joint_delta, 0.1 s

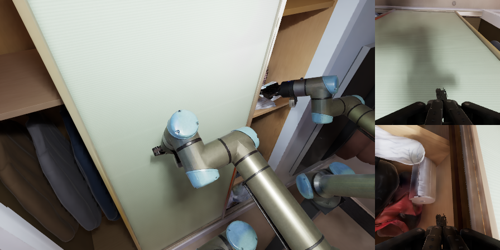R joints 77 -124 126 -149 -54 -21, 450 -109 1467, 78 42 -46, -47 88 0, 0. L joints 92 -127 111 -105 -92 3, 339 443 1442, 50 0 -87, 0 100 0, 0. Camera -155 615 2063, 64 -34 -69, -47 -88 0

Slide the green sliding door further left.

R516493505490469524500 L500500500500500500499
